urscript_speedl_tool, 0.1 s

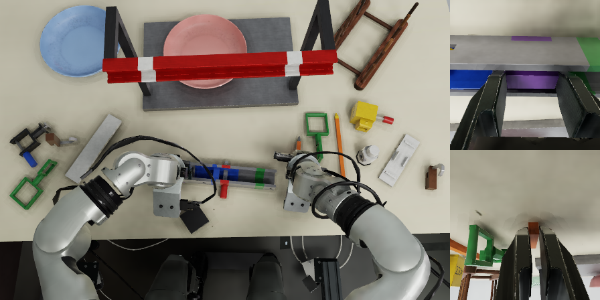R 158 816 224, 7 87 49, -99 0 13, 8. L -101 799 192, 3 97 24, -100 1 9, 38. Camera 830, 0 96 28, 100 0 0

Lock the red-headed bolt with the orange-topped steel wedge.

speedl(in_tool([0.000, 0.000, 0.000, 0.00, 0.00, 0.00]), a=5) # right
rq_move(255) # right
speedl(in_tool([-0.003, -0.001, -0.006, 0.00, 0.00, 0.00]), a=5) # left
rq_move(255) # left
